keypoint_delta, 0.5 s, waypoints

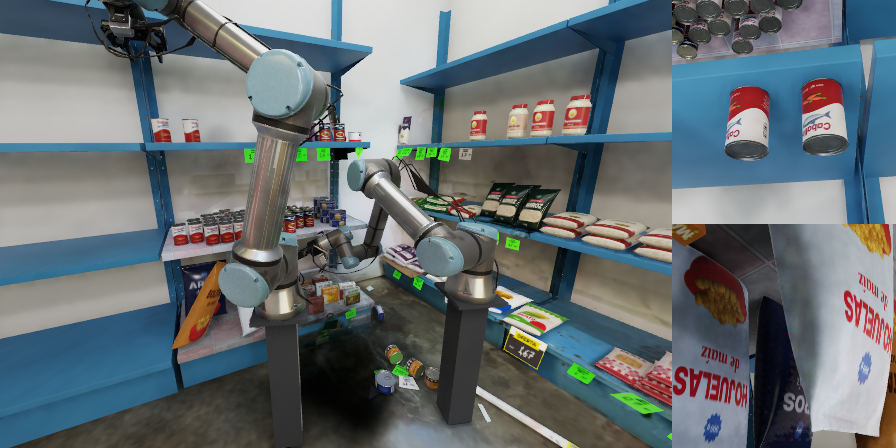R -230 505 1233, -91 42 -3, -6 -19 -98, 70. L -545 -257 908, -25 53 81, -96 0 -29, 66. Camera 794, 0 26 97, 100 1 0

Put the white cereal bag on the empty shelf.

R460567507468453428521449443 L500500500496500499504500502
